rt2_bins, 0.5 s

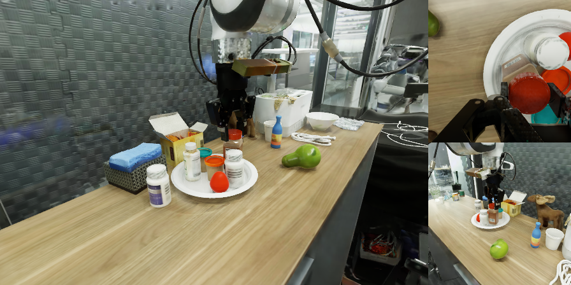R 620 24 111, -4 2 -100, 16 99 1, 44. Camera 299 432 298, 64 -68 -37, -73 -68 -3

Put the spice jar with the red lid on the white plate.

0 128 128 128 128 128 128 243
